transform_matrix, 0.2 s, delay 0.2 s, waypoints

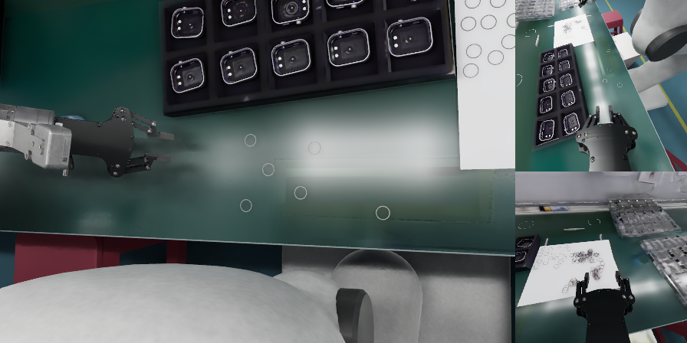R 193 -410 87, 86 -13 -49, -13 -99 5, 63. L 221 192 86, -8 -73 -68, -98 19 -8, 21. Camera 144 -204 702, 6 38 -92, -1 -92 -39
right matrix: 0.492 -0.127 0.861 0.193 -0.023 -0.991 -0.134 -0.410 0.870 0.046 -0.491 0.087; gripper: 0.063
left matrix: -0.189 -0.979 -0.082 0.221 -0.660 0.189 -0.727 0.192 0.727 -0.083 -0.681 0.086; gripper: 0.021

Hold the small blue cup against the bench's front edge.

right matrix: 0.508 0.158 0.847 0.196 0.149 -0.984 0.094 -0.380 0.848 0.079 -0.523 0.086; gripper: 0.054
left matrix: -0.027 -0.988 0.151 0.214 -0.653 -0.097 -0.751 0.225 0.757 -0.119 -0.643 0.092; gripper: 0.039
